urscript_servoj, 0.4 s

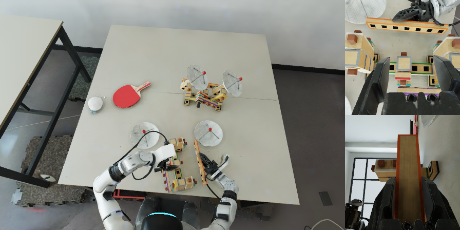R joints -32 -31 1 57 85 55 45, 365 -144 71, 73 68 2, 1 3 -100, 31. L joints -75 48 -42 -7 -73 64 -23, 299 -17 193, 20 -75 -63, -95 -32 7, 57. Camera 65 -12 1050, 47 2 -88, 6 -100 1
servoj([-0.5646, -0.5361, 0.0139, 0.9992, 1.4859, 0.9679, 0.7862]) # right
rq_move(160) # right
servoj([-1.3047, 0.8455, -0.7404, -0.1197, -1.2734, 1.1118, -0.4006]) # left
rq_move(83) # left

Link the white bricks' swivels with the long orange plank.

servoj([-0.5422, -0.5227, 0.0103, 0.9775, 1.4894, 0.9590, 0.7458]) # right
rq_move(255) # right
servoj([-1.5976, 0.6893, -1.0052, 0.0864, -1.0993, 1.2635, -0.6056]) # left
rq_move(80) # left
